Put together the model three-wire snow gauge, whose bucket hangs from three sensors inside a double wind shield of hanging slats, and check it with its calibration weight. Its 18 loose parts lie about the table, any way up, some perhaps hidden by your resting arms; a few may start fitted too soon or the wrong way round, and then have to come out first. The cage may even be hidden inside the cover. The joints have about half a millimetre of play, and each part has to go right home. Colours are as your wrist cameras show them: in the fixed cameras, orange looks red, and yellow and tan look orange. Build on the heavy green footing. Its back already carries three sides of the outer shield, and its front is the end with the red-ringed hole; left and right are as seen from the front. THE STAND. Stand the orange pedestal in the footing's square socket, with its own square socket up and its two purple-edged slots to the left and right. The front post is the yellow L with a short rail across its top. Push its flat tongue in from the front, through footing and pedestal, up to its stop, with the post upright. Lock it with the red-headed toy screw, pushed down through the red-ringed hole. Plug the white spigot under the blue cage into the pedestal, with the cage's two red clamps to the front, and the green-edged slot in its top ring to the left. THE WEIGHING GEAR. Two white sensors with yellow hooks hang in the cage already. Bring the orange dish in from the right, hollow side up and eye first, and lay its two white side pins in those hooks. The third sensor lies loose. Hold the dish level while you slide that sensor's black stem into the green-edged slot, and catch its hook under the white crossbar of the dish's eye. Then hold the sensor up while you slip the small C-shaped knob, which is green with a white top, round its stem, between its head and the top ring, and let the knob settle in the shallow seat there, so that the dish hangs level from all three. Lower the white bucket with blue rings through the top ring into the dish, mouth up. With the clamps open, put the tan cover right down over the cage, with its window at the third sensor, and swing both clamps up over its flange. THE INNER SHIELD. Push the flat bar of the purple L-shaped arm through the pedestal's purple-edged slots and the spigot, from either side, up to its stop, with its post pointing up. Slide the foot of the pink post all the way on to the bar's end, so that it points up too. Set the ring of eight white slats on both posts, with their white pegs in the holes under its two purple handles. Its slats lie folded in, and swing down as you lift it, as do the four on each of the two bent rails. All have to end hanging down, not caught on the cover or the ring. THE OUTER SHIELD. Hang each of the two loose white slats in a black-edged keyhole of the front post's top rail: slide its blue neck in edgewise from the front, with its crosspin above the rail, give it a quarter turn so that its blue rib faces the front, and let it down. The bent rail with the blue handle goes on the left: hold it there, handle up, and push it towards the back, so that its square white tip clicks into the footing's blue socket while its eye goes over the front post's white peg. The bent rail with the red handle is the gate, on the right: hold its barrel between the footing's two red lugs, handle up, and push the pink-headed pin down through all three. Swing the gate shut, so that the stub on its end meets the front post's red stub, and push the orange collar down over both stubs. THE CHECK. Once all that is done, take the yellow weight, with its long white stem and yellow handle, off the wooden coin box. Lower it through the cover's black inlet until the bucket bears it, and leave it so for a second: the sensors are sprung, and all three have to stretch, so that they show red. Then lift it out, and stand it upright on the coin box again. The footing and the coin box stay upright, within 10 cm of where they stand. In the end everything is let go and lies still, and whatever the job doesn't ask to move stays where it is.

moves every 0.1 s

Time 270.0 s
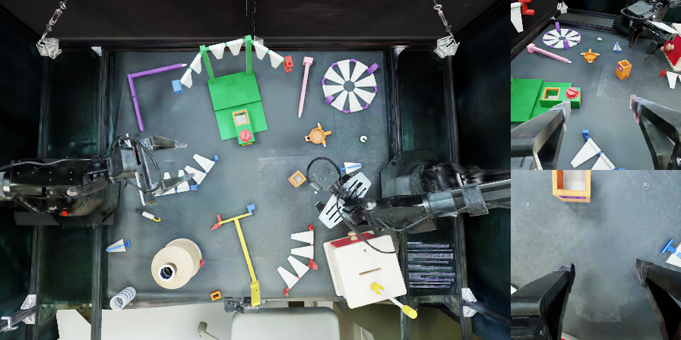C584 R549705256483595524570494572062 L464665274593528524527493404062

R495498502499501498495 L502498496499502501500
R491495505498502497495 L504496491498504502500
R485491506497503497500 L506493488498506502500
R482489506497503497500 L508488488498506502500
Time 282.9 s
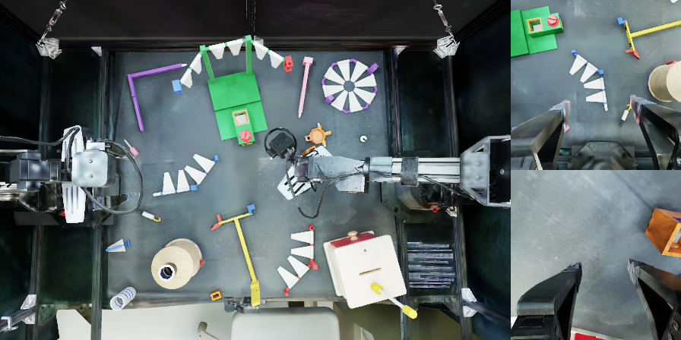C584 R530704266502600502574497567048 L442643263555584503507499400062

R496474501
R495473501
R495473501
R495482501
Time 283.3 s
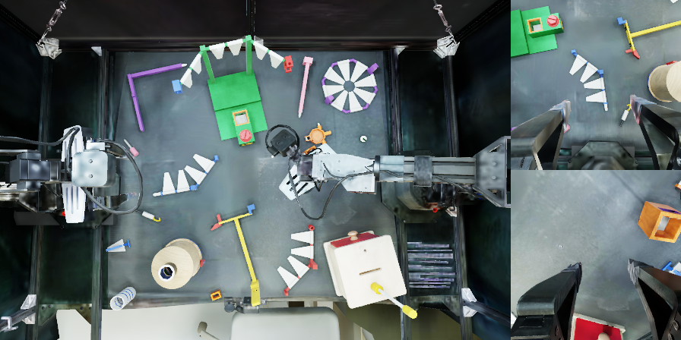C584 R530697266502600502574497567048 L442643263555584503507499400062

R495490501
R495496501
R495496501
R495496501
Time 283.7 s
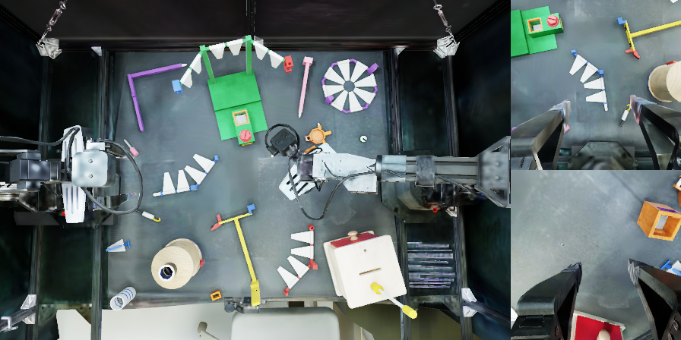C584 R530695266502600502574497567048 L442643263555584503507499400062

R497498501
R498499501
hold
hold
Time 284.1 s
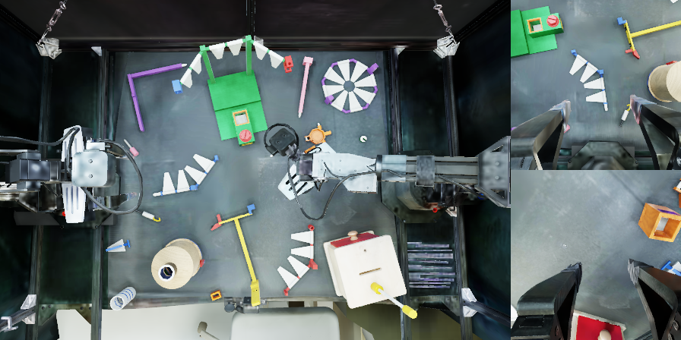C584 R529695267501600502574498567048 L442643263555584503507499400062

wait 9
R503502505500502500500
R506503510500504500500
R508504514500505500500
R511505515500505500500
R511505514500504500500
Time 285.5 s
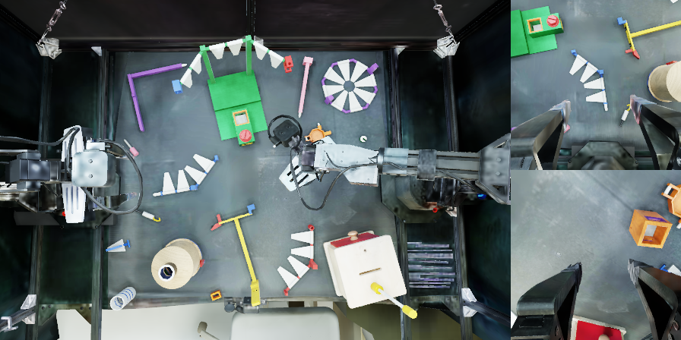C584 R530696271501600501578499563048 L442643263555584503507499400062

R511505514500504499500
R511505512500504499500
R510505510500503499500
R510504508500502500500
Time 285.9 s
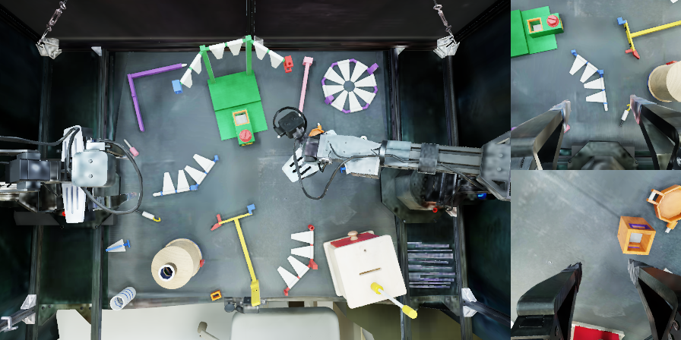C584 R533697276501600501580498560048 L442643263555584503507499400062

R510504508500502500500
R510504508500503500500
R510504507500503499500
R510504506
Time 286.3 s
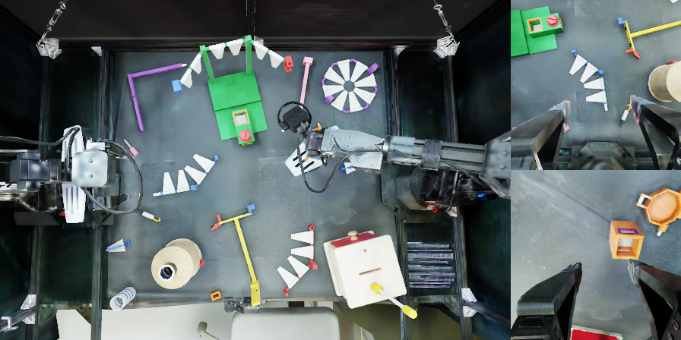C584 R535698279501600502582499557048 L442643263555584503507499400062

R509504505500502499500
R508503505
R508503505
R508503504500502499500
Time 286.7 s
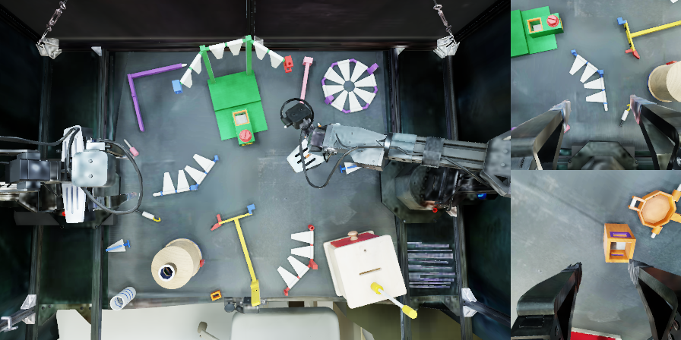C584 R536698281501600501583498555048 L442643263555584503507499400062

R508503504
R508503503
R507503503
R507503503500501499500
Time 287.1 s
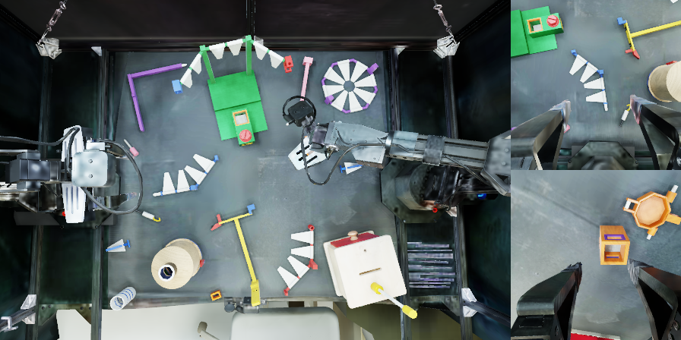C584 R537699282501600501584498554048 L442643263555584503507499400062

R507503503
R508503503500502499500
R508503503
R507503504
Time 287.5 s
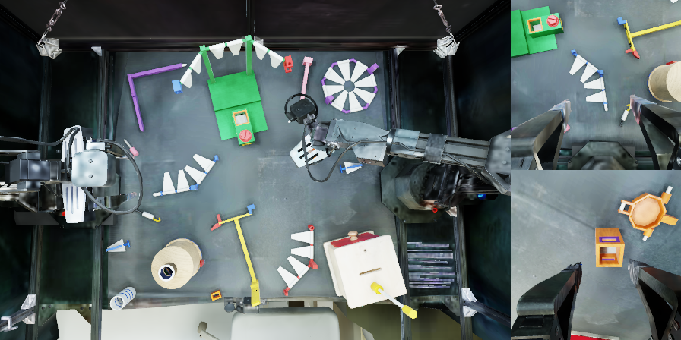C584 R538699283501600501585498553048 L442643263555584503507499400062

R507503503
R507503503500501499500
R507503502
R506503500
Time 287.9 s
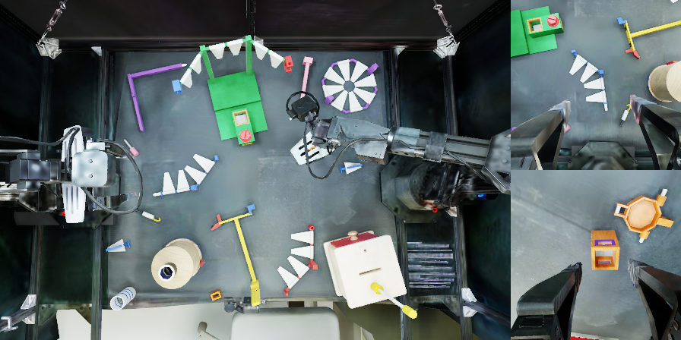C584 R538700285501600502586498552048 L442643263555584503507499400062

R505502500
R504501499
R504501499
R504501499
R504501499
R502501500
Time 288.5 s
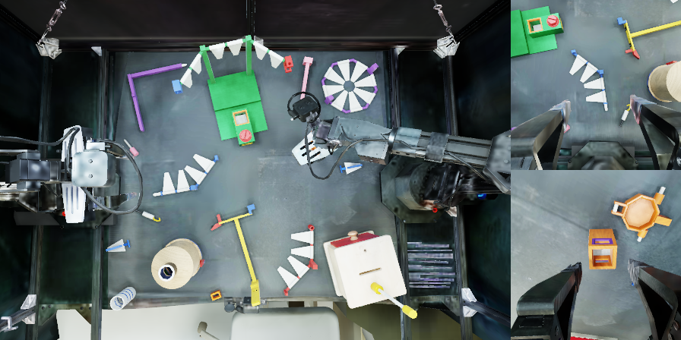C584 R539700284502600502586498552048 L442643263555584503507499400062

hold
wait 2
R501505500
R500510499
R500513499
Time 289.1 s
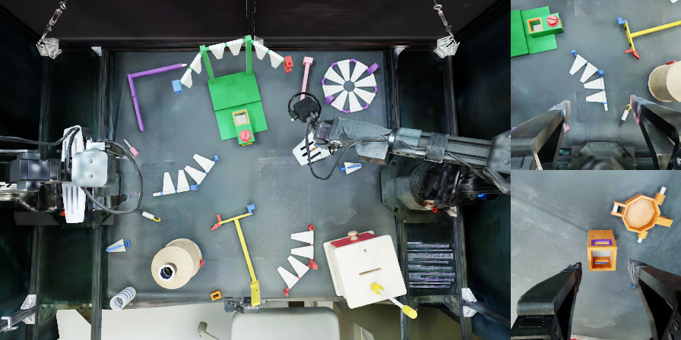C584 R540701285501600502586498552048 L442643263555584503507499400062

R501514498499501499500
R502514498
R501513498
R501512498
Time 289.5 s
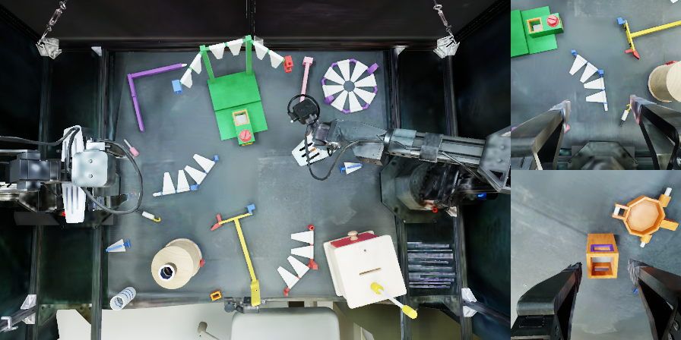C584 R540705284501600502586498551048 L442643263555584503507499400062

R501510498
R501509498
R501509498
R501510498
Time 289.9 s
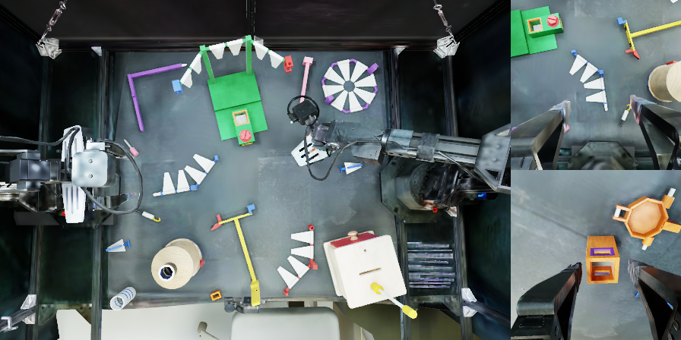C584 R540707284501600502586498551048 L442643263555584503507499400062

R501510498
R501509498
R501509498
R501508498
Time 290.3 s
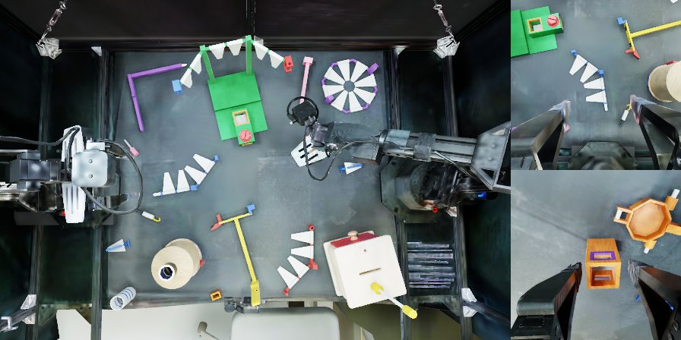C584 R540708284501600502586498551048 L442643263555584503507499400062

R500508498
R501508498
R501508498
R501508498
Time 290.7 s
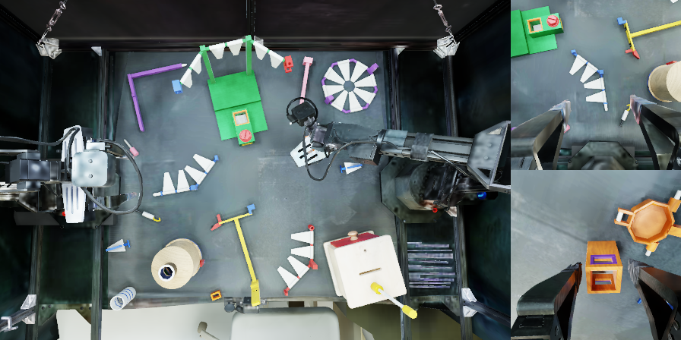C584 R540710284501600502586498551048 L442643263555584503507499400062

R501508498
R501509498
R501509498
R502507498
